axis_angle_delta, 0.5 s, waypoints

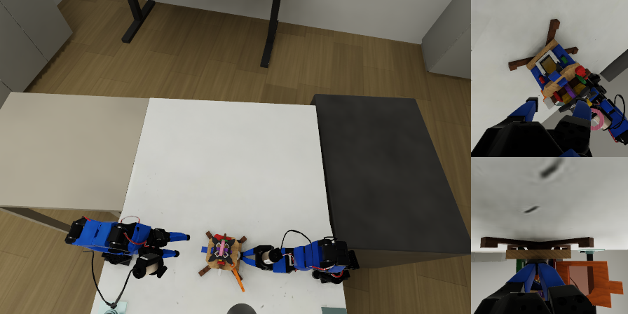R -14 -57 36, -3 89 -45, -100 -2 1, 3. L -6 122 144, -4 -73 -68, 71 -51 49, 45. Camera -90 -19 824, 47 2 -88, 8 -100 2

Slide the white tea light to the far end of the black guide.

right position: 0.0 1.3 0.0; rotation: -0.75 -0.61 -0.28 0.7; gripper: 0.2
left position: 0.0 0.0 0.2; rotation: -0.29 0.71 0.64 0.5; gripper: 4.6
